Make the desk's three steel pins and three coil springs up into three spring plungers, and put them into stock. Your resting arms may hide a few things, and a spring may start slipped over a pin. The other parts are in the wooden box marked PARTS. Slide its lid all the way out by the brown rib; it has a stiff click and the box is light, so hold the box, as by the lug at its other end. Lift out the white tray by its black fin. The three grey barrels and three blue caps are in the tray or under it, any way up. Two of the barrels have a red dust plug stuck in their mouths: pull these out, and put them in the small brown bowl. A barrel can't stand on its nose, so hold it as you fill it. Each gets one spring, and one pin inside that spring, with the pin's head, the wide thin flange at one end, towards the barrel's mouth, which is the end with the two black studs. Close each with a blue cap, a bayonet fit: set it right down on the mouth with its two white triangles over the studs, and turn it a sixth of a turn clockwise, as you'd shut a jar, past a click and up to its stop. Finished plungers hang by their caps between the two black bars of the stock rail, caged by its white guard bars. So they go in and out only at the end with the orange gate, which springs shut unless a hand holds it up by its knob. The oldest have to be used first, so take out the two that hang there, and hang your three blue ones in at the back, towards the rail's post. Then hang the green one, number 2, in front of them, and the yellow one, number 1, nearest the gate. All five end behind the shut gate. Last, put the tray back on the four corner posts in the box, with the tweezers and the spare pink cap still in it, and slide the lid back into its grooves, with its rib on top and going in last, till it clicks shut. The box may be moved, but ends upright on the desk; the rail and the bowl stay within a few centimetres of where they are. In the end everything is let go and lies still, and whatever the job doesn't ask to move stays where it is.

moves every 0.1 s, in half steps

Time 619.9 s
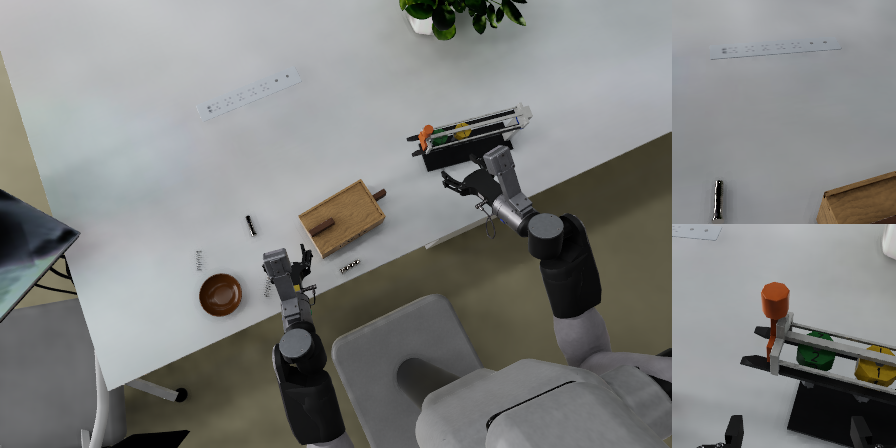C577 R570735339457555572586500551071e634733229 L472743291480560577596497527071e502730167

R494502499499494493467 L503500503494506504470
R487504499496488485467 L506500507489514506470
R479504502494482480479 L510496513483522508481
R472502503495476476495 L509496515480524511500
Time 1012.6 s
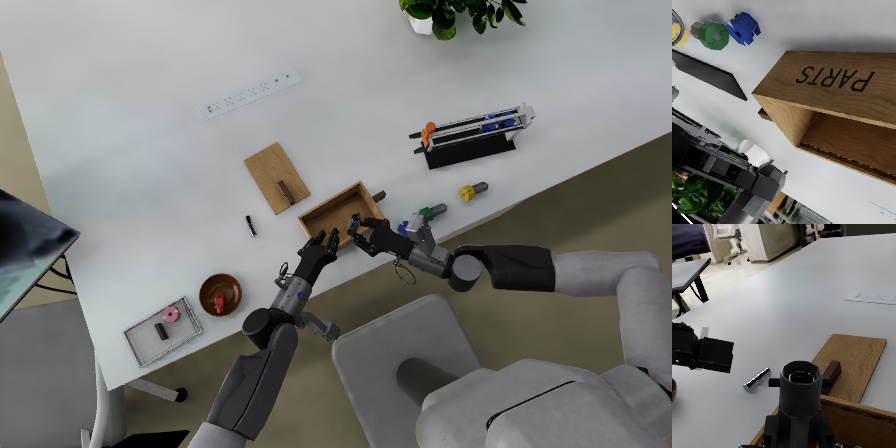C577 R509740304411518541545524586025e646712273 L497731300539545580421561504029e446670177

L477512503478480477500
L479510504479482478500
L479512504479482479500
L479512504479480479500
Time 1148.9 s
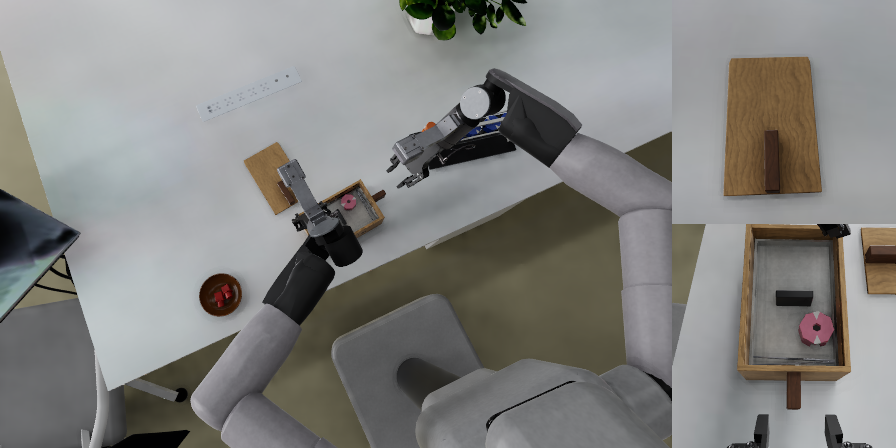C577 R534739332448580470450500586036e627672299 L482752318473586544586500552039e459677223

L485498500
L482498501502498501500
L480496500
L487498499
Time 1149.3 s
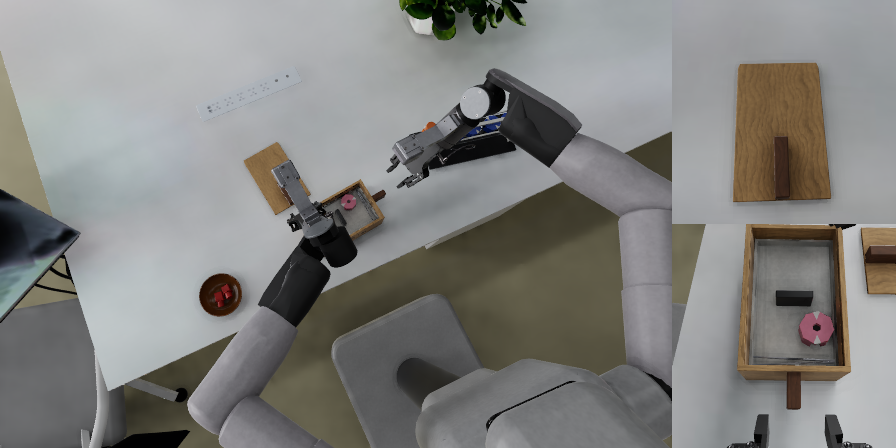C577 R534739332448580470450500586036e627672299 L479751318473586544585500552039e458677222

L496498500
L497500501
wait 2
L487518518
L475534537
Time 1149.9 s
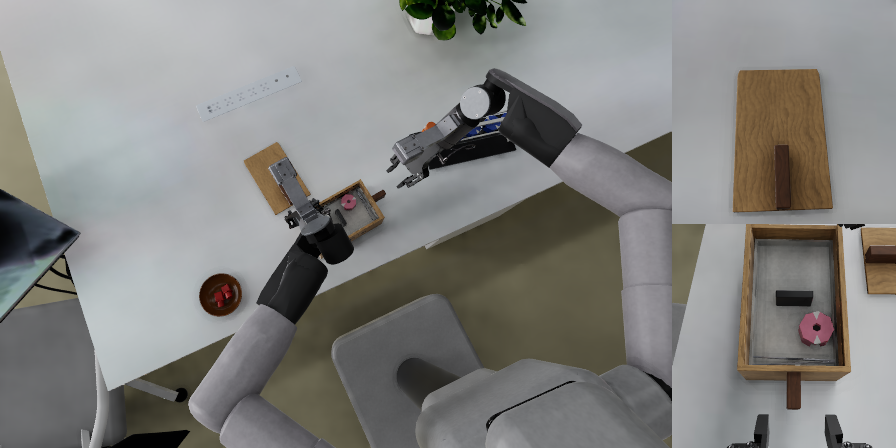C577 R534739332448580470450500586036e627672299 L477753321473585545585500552039e460677223

L470548542
L470550543
L470550543
L480534526
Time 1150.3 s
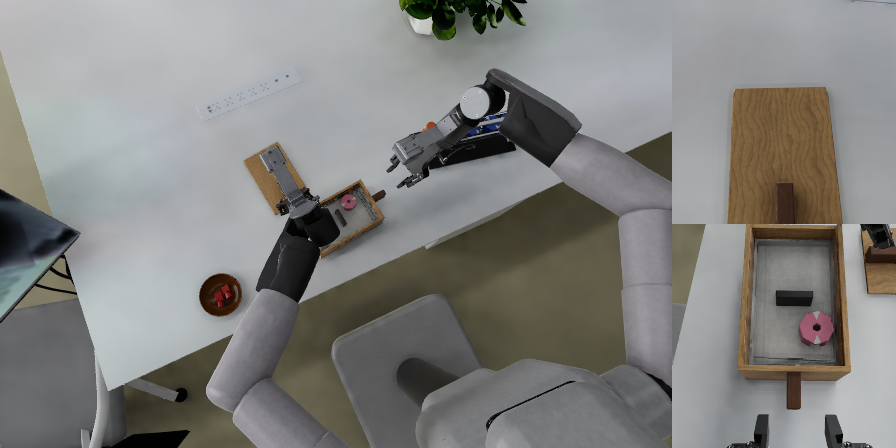C577 R534739332448580470450500586036e627672299 L472761329473585545585500552039e464680228

L481536527e525524518
L480540535e531528523
L482542531
L485532524
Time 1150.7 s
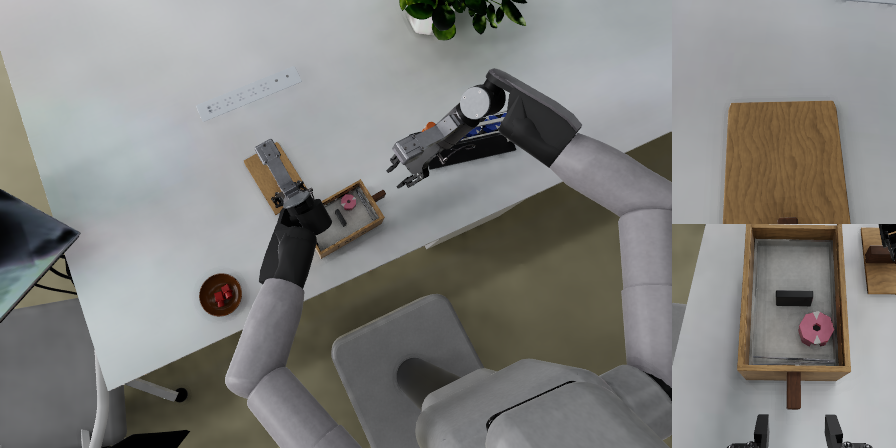C577 R534739332448580470450500586036e627672299 L467768337473585545585500552039e471684233

L490520513
L492520507
L494522508
L495522506
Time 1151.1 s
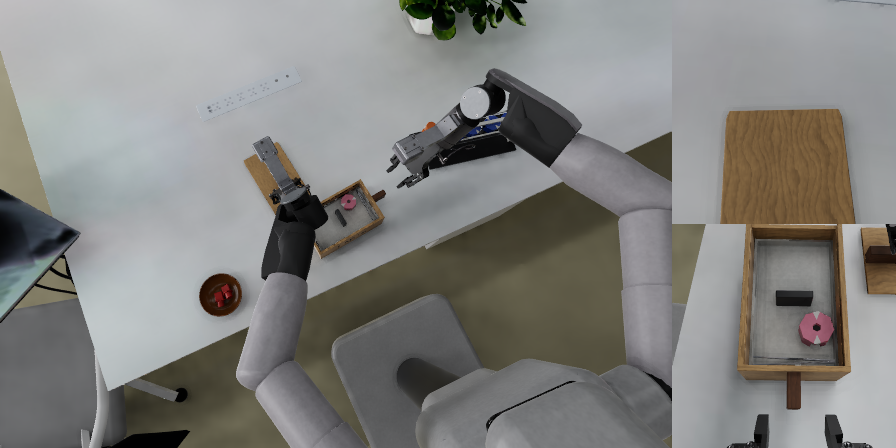C577 R534739332448580470450500586036e627672299 L466771339473585545585500552039e474685236

L496520505
L499512502
L500512500
L498514504
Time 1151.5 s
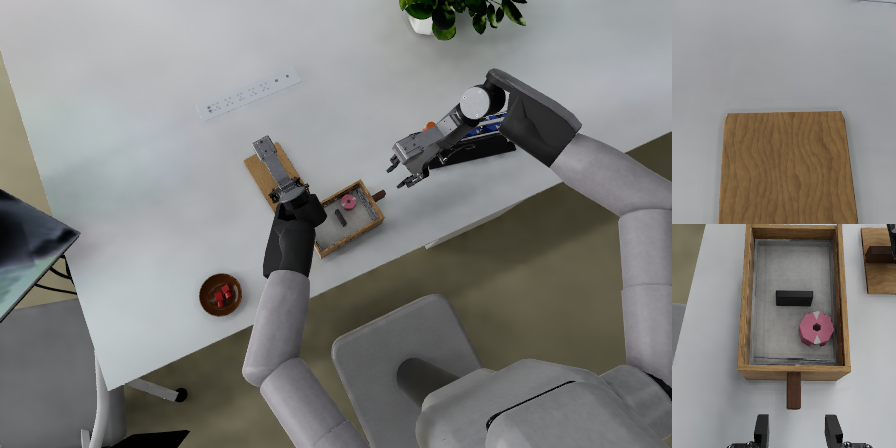C577 R534739332448580470450500586036e627672299 L465773340473585545585500552039e476686237

L497518503
L498518504
L500512500500502500467
L502506496500502500467
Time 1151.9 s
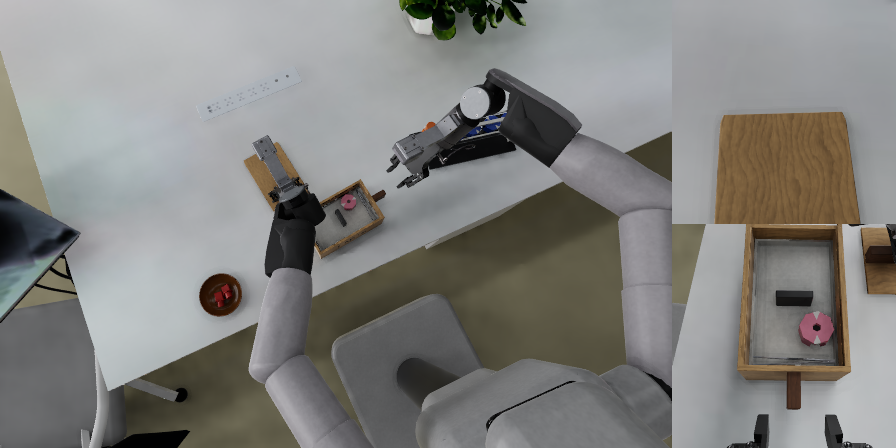C577 R534739332448580470450500586036e627672299 L464775341473585545586500552028e478687238

L502504496500500500480
L501504498500500500492
L501504498498500499492
L502504496498500499492
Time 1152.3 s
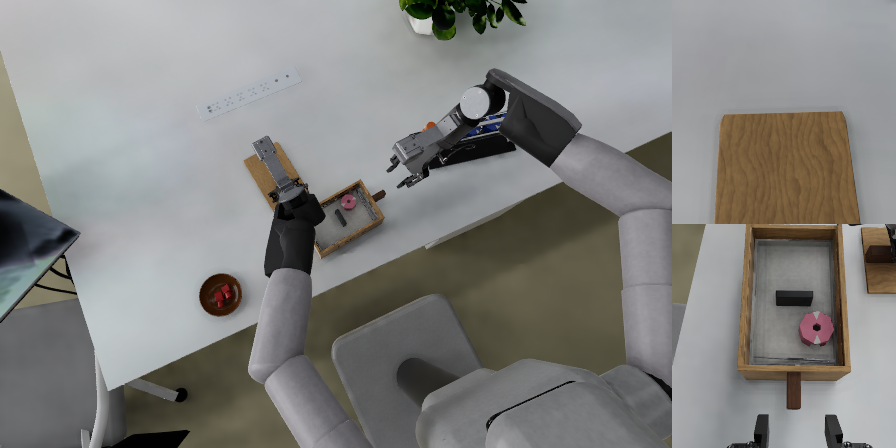C577 R534739332448580470450500586036e627672299 L464775341473585545586500551016e478687238

L500504496
L501504498
L501504498
L502504496
L502504496
L502504496
L502504496
L502504496
L502504496
L502504496
L501504498
L501504498
R495522498504500495500 L501480498
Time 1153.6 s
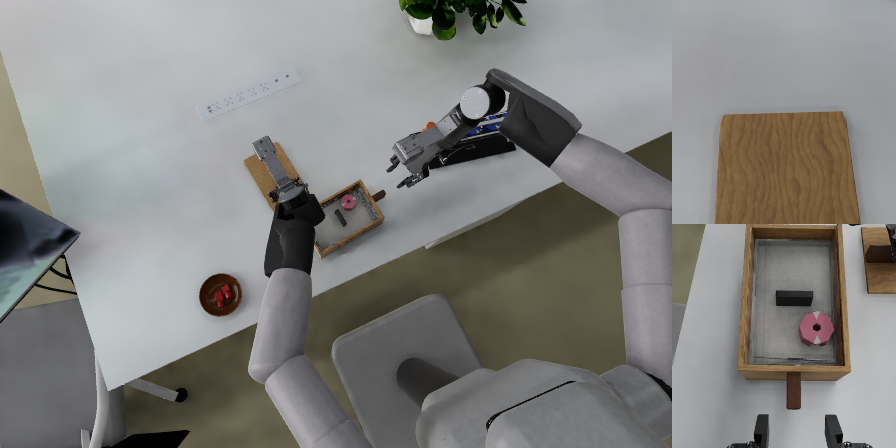C577 R534740333448581471450500587036e626673299 L464775341473585544586500552016e477687238

R489544495507500490500 L501458498
R486562487507498485500 L487444490497508501490
R483572488507500484500 L477442479496516500490
R485562489507500485500 L471454476497514501490
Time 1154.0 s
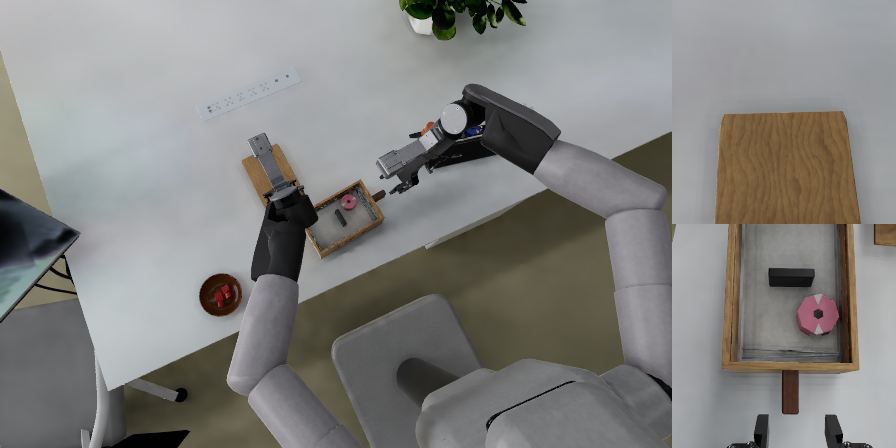C577 R531750332455586475450499587036e621674299 L463768337476587543589502546016e471682234

R485560489506500487500 L466472467496522500490
R484566491508500488500 L461486454491532500490
R490548489504500491500 L461488465495518502490
R491530490 L465488467496518500490e470488465
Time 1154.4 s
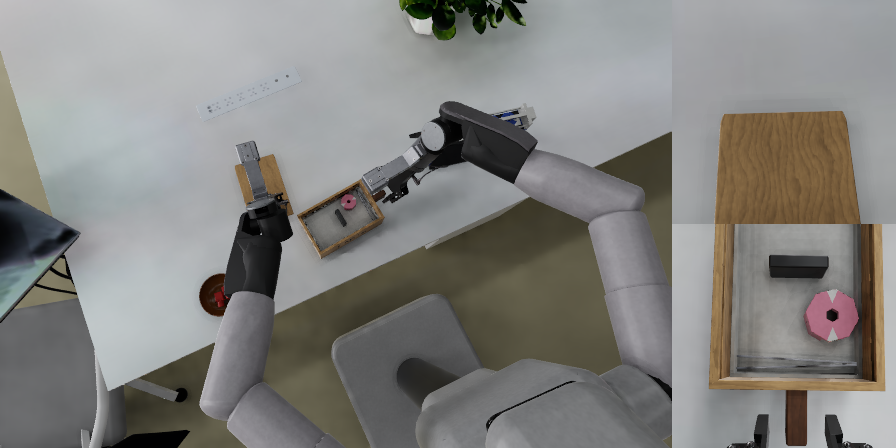C577 R528761330463590479450499587036e615678299 L456765329484589542596503529016e461677226

R493524497e481502498 L469490457493530497490e465484456
R497520497e487498501 L463490466496518498490
R499516497 L463488466497518501490
R494516499 L468490455496532498490
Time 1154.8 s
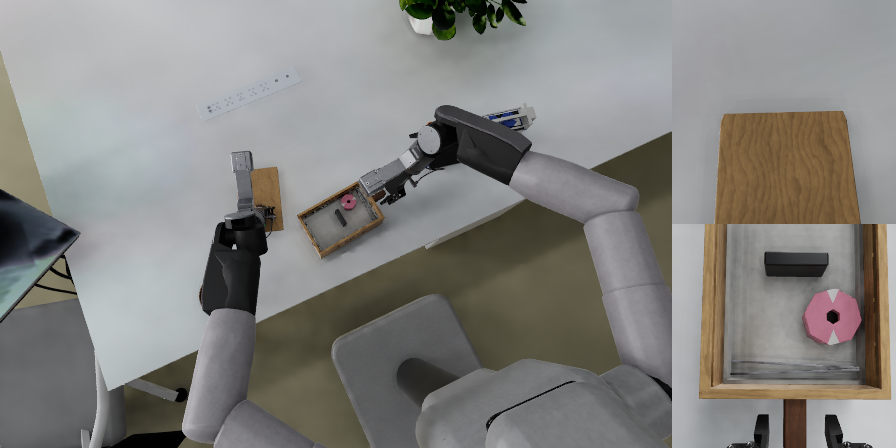C577 R527765329463590479450499587036e613678299 L451764320494591541600502509016e456674219

R495514496 L464492464496520500490
R500508496499500497469 L464490464496518500490
R500504500501500498469 L472488459496532498490
R500502500500500500481 L457488448498534499490
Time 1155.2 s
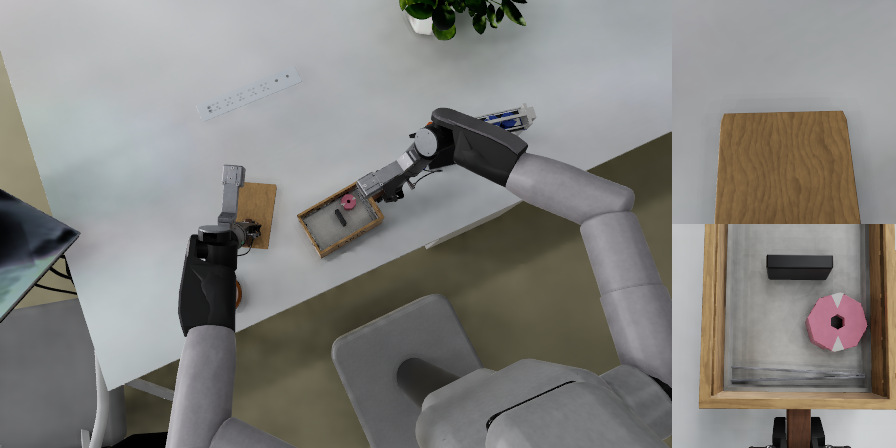C577 R526766329463591479450500587014e611679298 L445763311504593538599501488016e452669213

R502502501500500500492 L466488450499534497490
R501502503500500500492 L475488454499536497490
R501502503500500500492 L479488458501536498490
L487488461503534497490e489492471
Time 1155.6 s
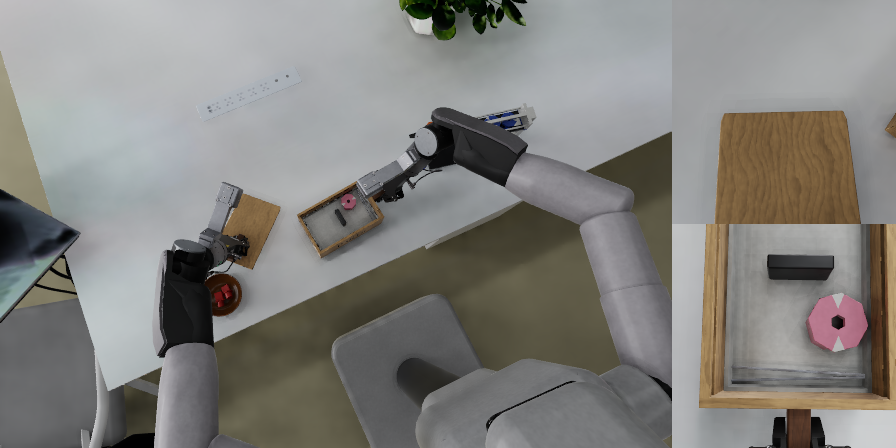C577 R526766329463591479450500586014e611679298 L442762302515593535593498464016e450665208

L493488462503534497490e491498472
L502490466504534495490
L508492467504534495490
L508490467506534496490
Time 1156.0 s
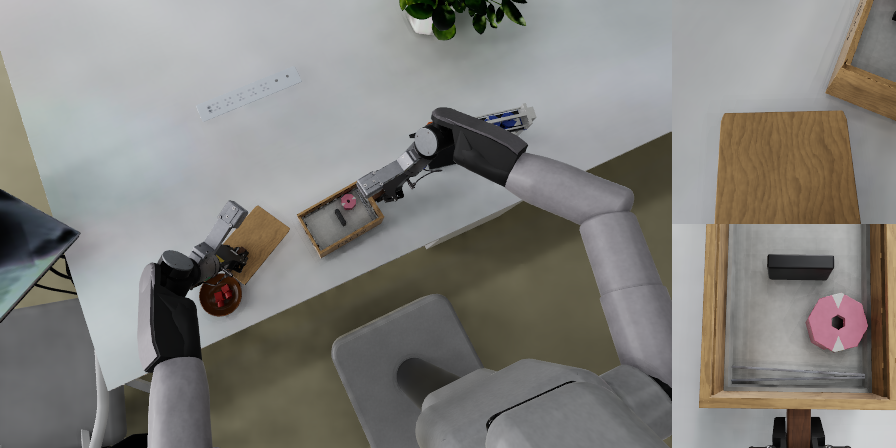C577 R526766329463591479450500586014e611679298 L444760293528591531578497438016e448664203

L508488468509536495490
L508490468509536495490
L508492468509534495490
Re499488502 L516496474510530493490
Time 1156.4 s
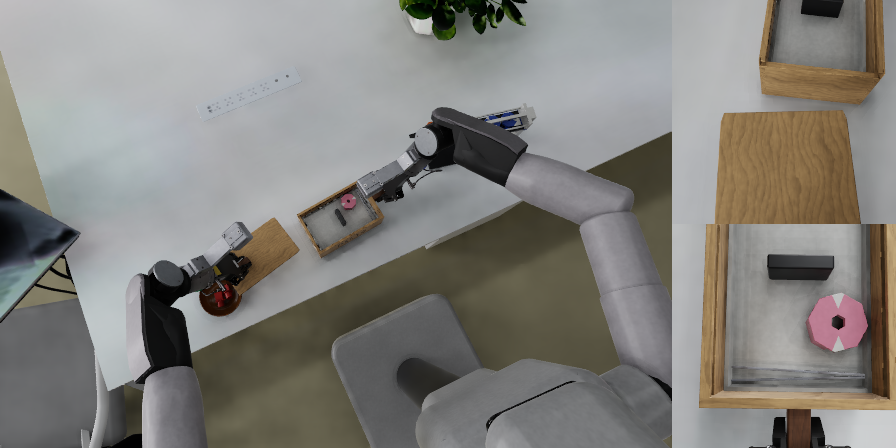C577 R526766329463591479450500586014e611679298 L447758287539588529561499421016e448664200

Re499488502 L518498480507526494490
L515500485505518498490
L512500499503506499490
L513502506
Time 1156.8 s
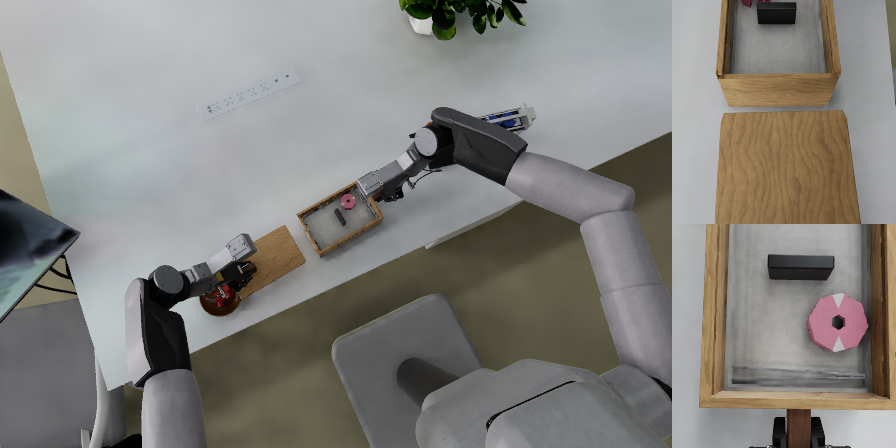C577 R526766329463590479450500587014e611677299 L450758284545585526551500414016e447665199

L513502510
L515502511
L515500511
L515500511
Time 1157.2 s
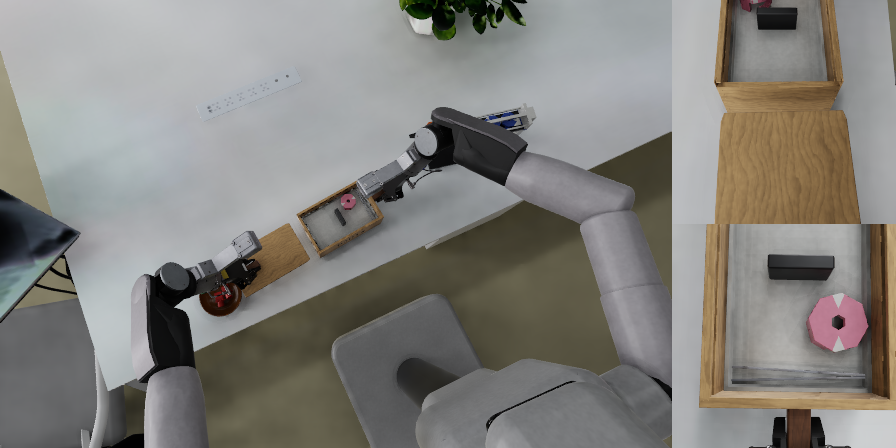C577 R526766329463590479450500587014e611677299 L453759285545586526551500414016e448665200

L511498509
L506498505
L503498503
L500498504
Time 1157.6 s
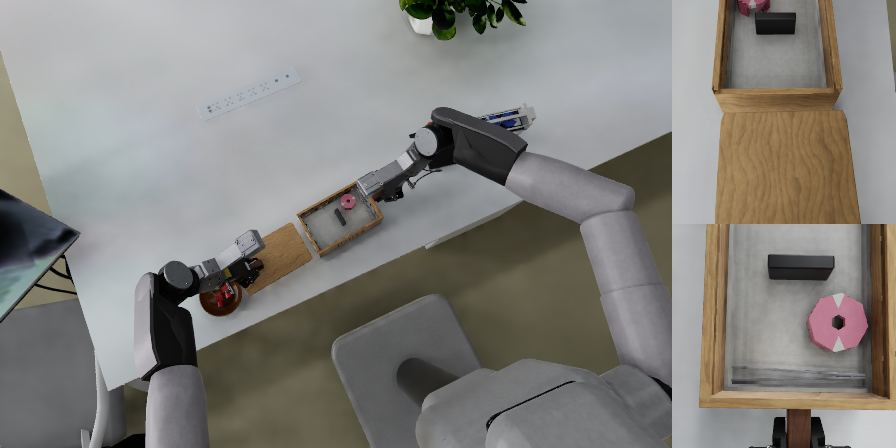C577 R526766329463590479450500587014e611677299 L454759286545585526551500414016e448665201

L498498504
L498498504
L498498504
L500498504
L501498503
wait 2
L502496505
L505496509502502501490
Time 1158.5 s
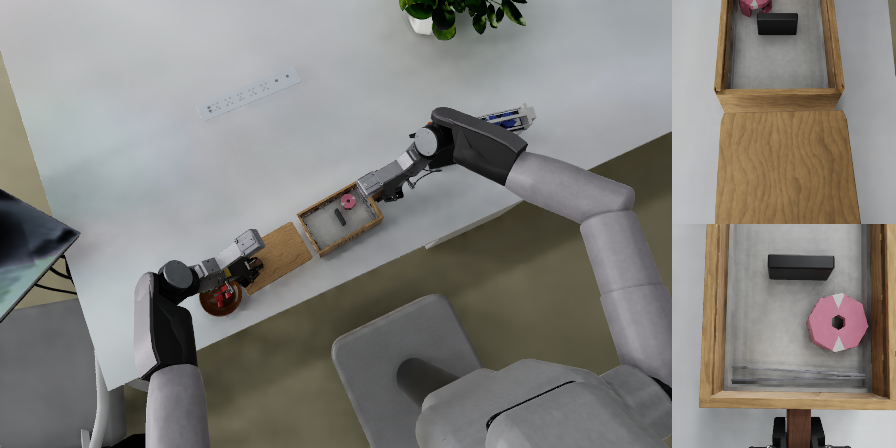C577 R526766329463590479450500587014e611677299 L454759286545585526551500414016e448665201

L508494512
L507494514500502500490
L503494512
L507496510
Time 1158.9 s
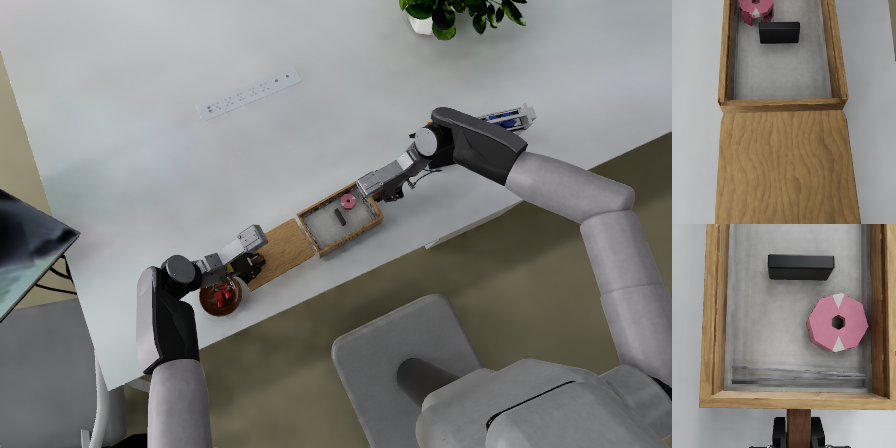C577 R526766329463590479450500587014e611677299 L455759289545585526550500413016e448665203

L510498507
L512496508
L511496509
L511496509
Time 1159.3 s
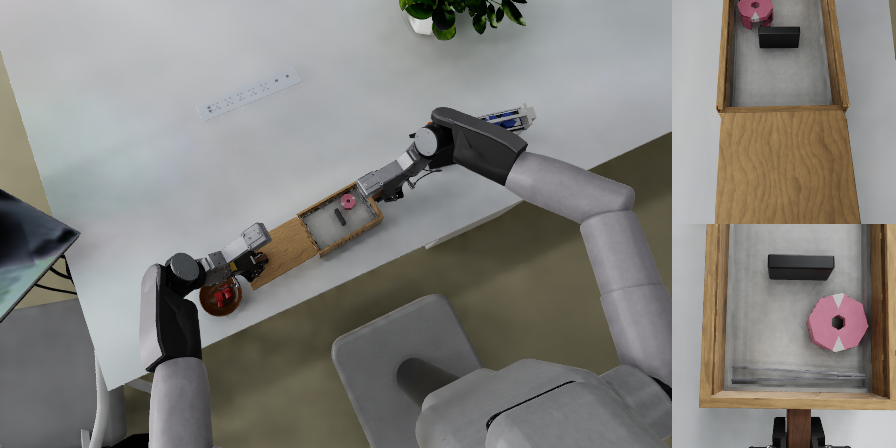C577 R526766329463590479450500587014e611677299 L457759289545585526550500413016e448665203

L511496509
L511496509
L515496511
L517496512
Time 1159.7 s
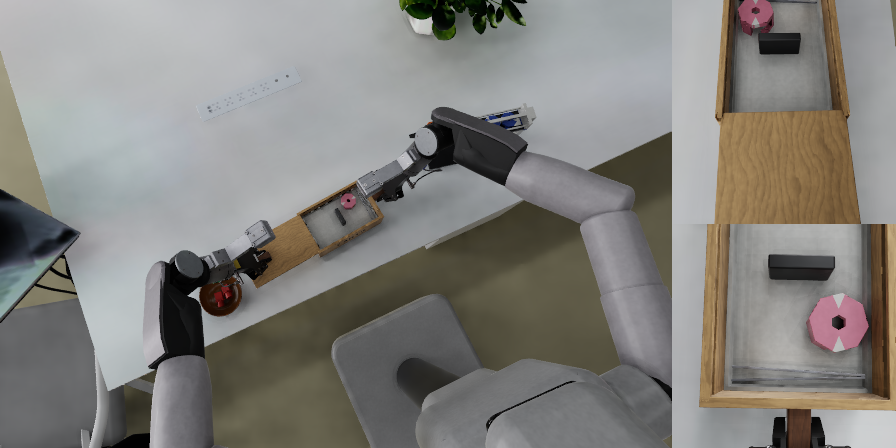C577 R526766329463590479450500587014e611677299 L459759291545585526550500413016e449665204

L514496508
L511496509
L511496509
L508496506
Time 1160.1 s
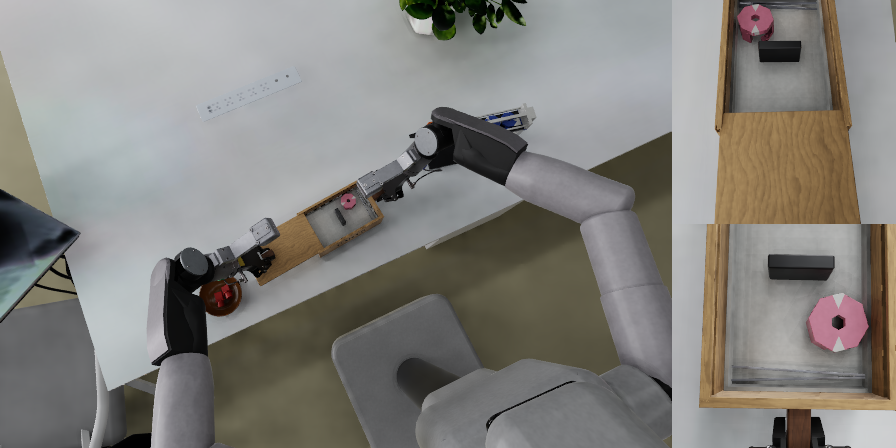C577 R526766329463590479450500587014e611677299 L461759292545585526550500413016e449665204

L503496503
L501496503
L501496503
L501496503
L501496503
L501496503
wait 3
L508500506
L516500509
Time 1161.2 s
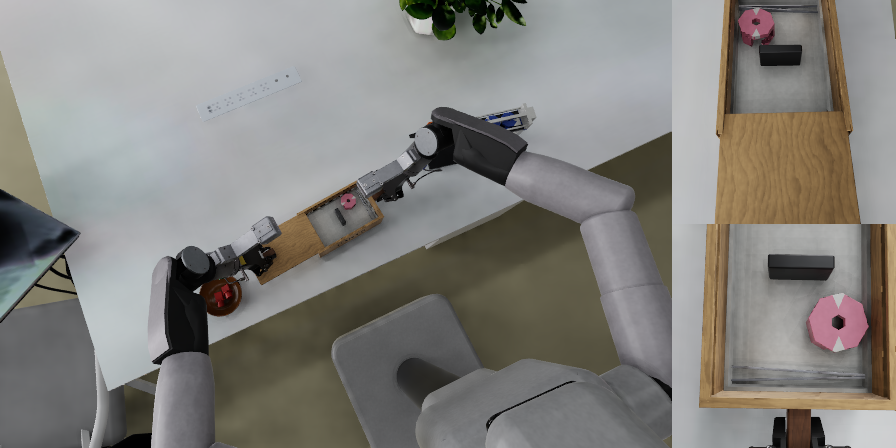C577 R526766329463590479450500587014e611677299 L462758293545585526550500413016e449665205

L536502518
L548502526
L557502530
L557500530
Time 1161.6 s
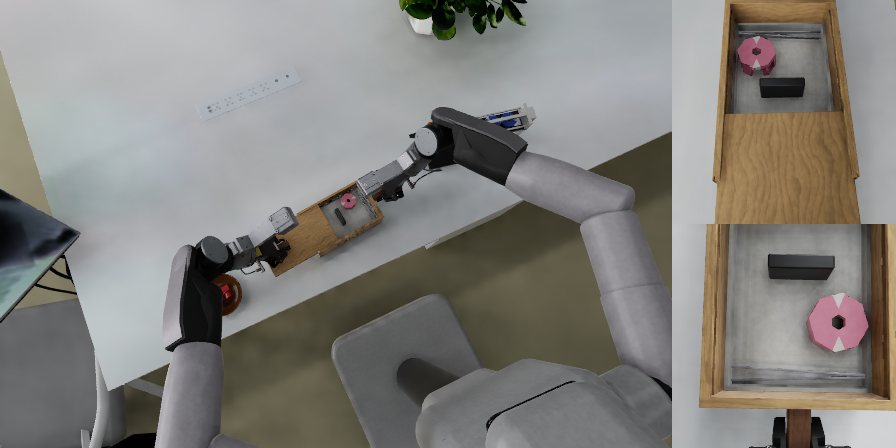C577 R526766329463591479450500587014e611677299 L472758298545586526550500413016e450665209

L559500531
L559502531
L559502531
L559502531
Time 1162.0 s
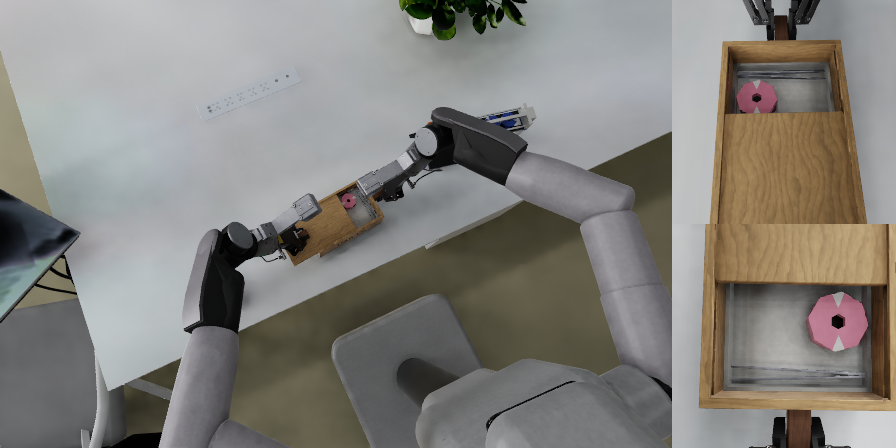C577 R526766329463591479450500587014e611677299 L483758305545586526550500413016e453665214

L557502530e514520524
L550504525e513520521
L535504516
L526504511
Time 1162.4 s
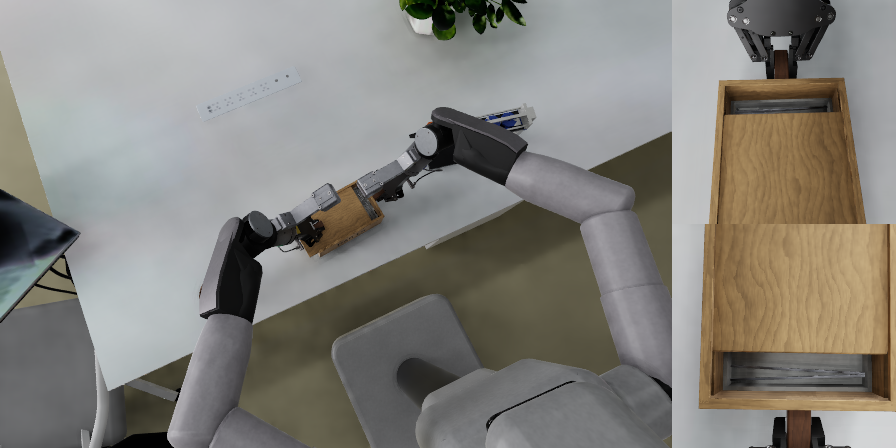C577 R526766329463591479450500587014e611677299 L492758309545585526550500413016e455668218

L524504511
L516504507
L515504507
L516504507
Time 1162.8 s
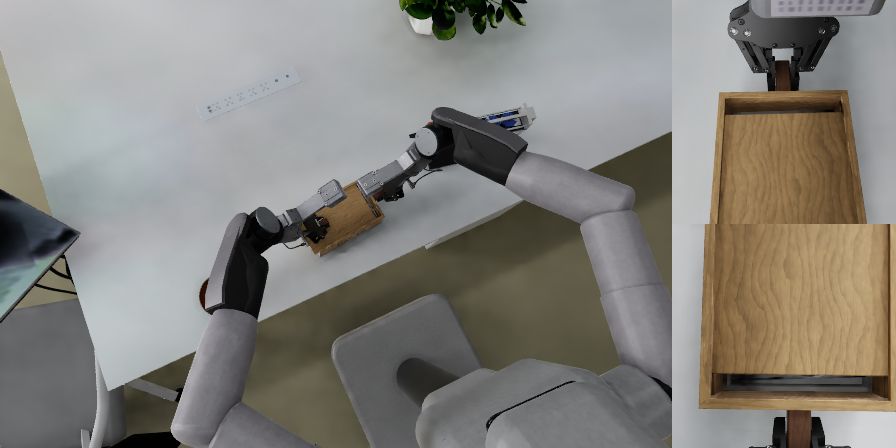C577 R527767329463591479450500587014e611677299 L494758311545586526550500413016e456668220

L520504509
L517504506
L512504503
L513502506
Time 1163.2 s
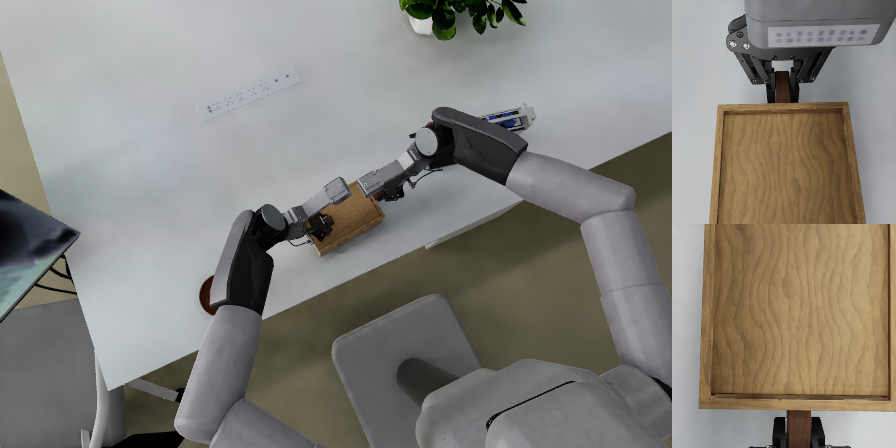C577 R527767329463591479450500587014e611677299 L497758312545586526550500413016e457668221

L515502507
L515504507
L515502505
L514502504
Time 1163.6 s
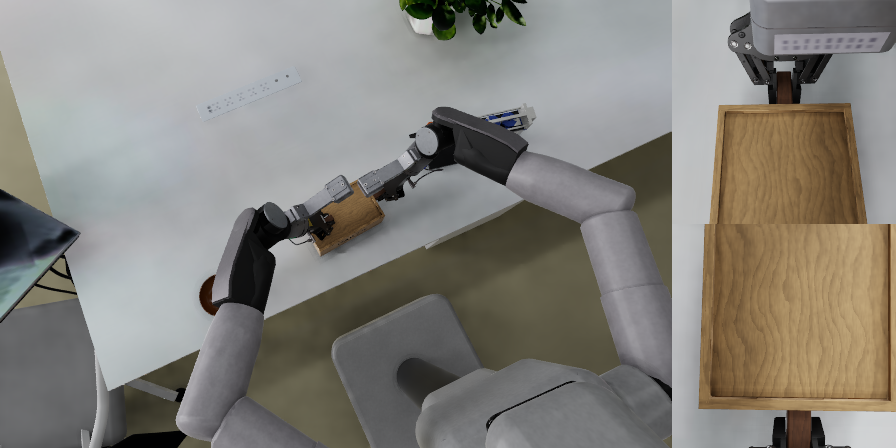C577 R527767330463591479450500587014e611677299 L497758313544586526550500413016e457668222

R497498497 L514502504
R497498497 L514502504
R497498497 L514502502
R497498497 L513502501
R497498497 L513502501
R497498497 L513502501
R497498497 L510500502
R498500499 L506500501
R498500499500498500529 L506500501501502498527
R498498499500498500529 L506500501501502498527
R500498500500500500521 L503504497500500500520
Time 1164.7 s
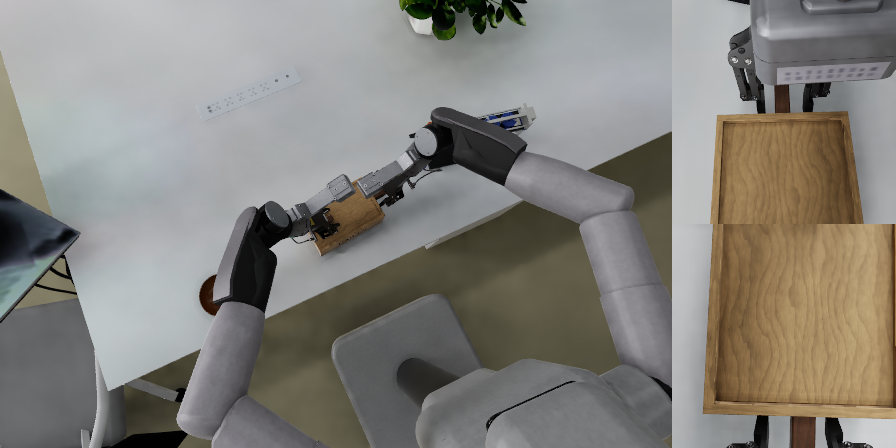C577 R526767329464591478449500586039e610677298 L499758314545585526549501413039e457668222

R502498505500502500505 L497506497500500500505
R500498504 L497506497
R502498505 L495506496
R502498505 L495506496
R502498505 L495506496
R502498505 L497506497
R502498505 L497506497
R500498504 L497506497
R500498504 L497508497
L497508497
L498506495
L500506496
R508480506 L489486491
